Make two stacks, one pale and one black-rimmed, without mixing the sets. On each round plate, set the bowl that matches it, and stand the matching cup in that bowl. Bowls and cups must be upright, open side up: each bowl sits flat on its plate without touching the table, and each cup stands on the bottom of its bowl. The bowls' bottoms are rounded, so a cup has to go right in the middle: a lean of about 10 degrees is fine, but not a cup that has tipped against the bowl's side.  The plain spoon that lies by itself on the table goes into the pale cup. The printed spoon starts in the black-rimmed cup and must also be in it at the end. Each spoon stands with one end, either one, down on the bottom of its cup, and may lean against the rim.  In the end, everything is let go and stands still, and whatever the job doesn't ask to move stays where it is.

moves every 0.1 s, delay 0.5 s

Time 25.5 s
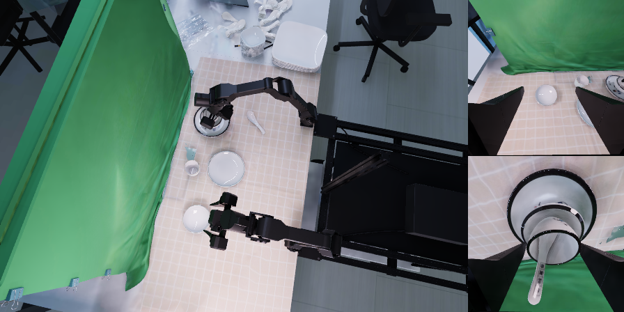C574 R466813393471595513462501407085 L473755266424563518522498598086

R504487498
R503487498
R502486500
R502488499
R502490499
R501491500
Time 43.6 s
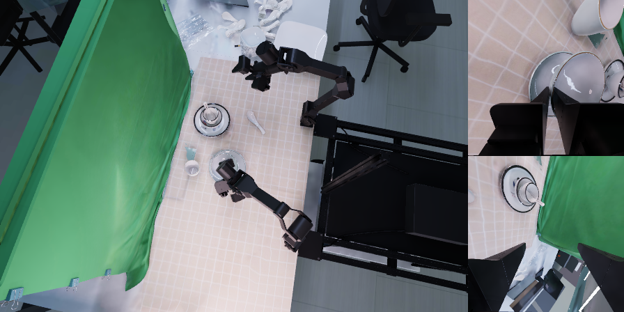C574 R500755411424563517435425489085 L490817316473591533467460585004

hold
hold
L500501500
L500504500
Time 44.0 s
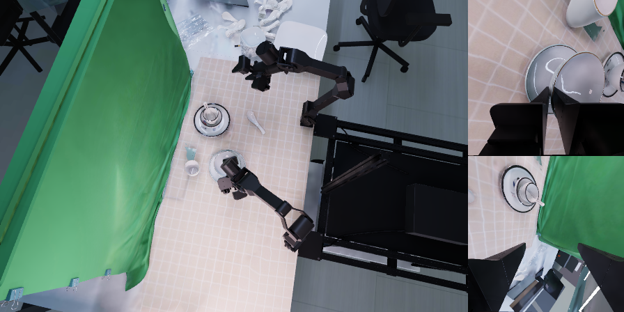C574 R500755411424563517435425489085 L492817318472590533470459586004

L500508499
L499510500
L499511500
L500510500
L500510500
L500510500
L500508500
L500505500
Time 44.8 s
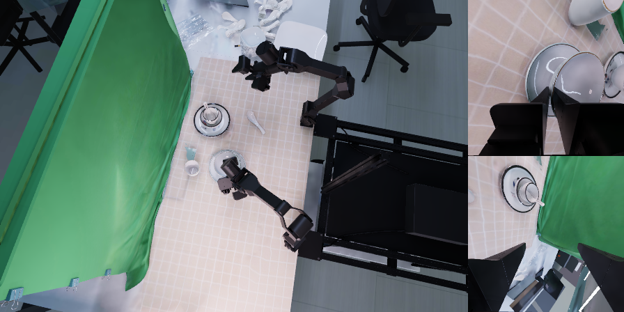C574 R500755411424563517435425489085 L492820318472590533471459587004

L500503500
L501503499
hold
hold
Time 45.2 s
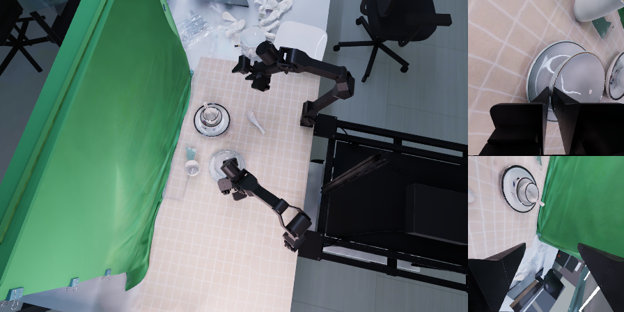C574 R500755411424563517435425489085 L492824318472590533471459587004

L500501500500500500520
L500501500500500500520
L500500500500500500518
hold
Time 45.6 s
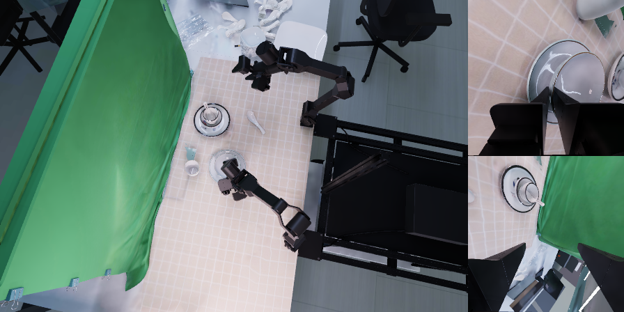C574 R500755411424563517435425489085 L492825318472590533471459587004

hold
hold
hold
L502495498
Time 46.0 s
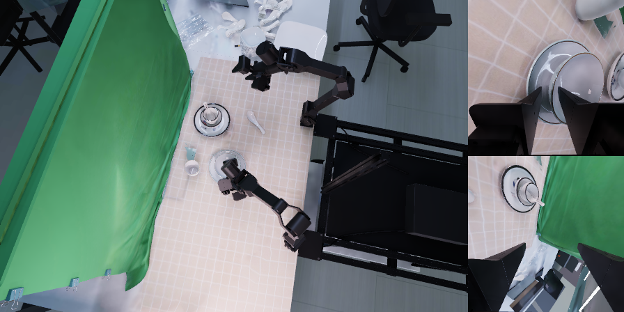C574 R500755411424563517435425489085 L491825318472590533471459586025

L504490496
L505487495
L504486495
L504488495
L502492497
L501496499
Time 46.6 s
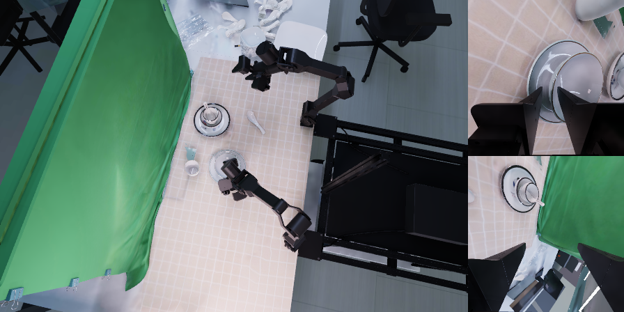C574 R500755411424563517435425489085 L492824317472590533471459586024

L500497500500500500540
L500498500500500500540
L500499500500500500540
L500499500500500500526
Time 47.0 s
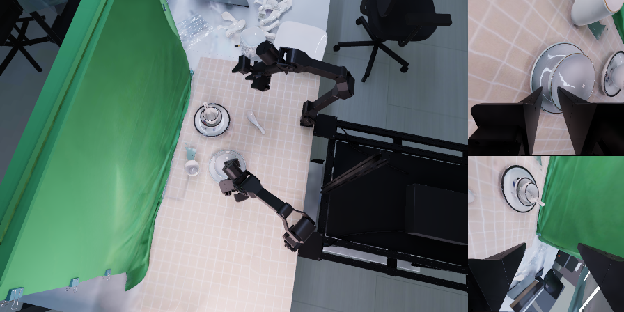C574 R500755411424563517435425489085 L493819316472590533471459586024

L500499500500500500512
hold
hold
hold
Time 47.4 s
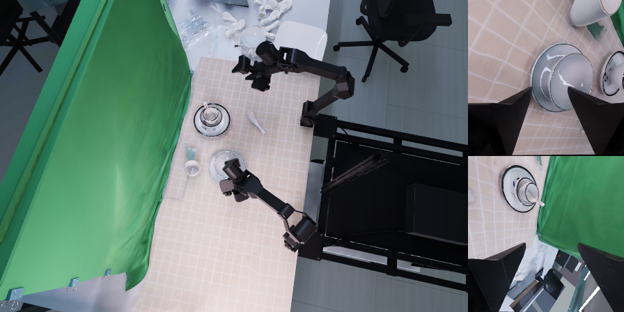C574 R500755411424563517435425489085 L494818315472590533471459586066

hold
hold
hold
L497500501499501500500
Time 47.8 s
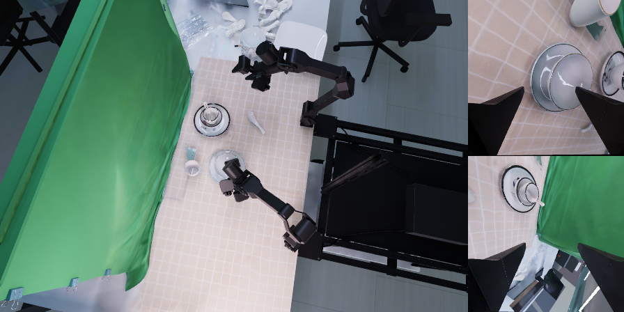C574 R500755411424563517435425489085 L494817315472590533471459586086

L488496504497503503500
L476492509495506507500
L465488513493509511500
L456486514490511513500
L451485514488512514500
L448486513487513514500
L449488512486513514500
L452490510486512513500
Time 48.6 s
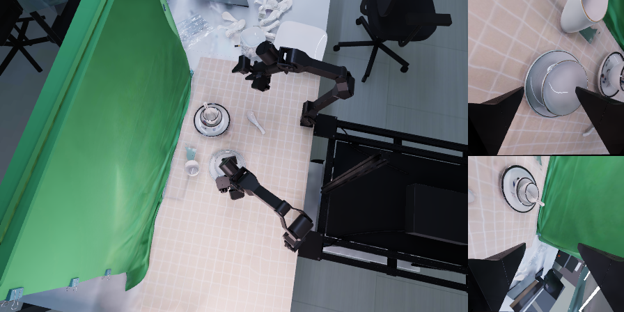C574 R500755411424563517435425489085 L489816317470590531476461589086

L458492508486510512500
L464493506488508510500
L473496503490506507500
L484498501494504504500
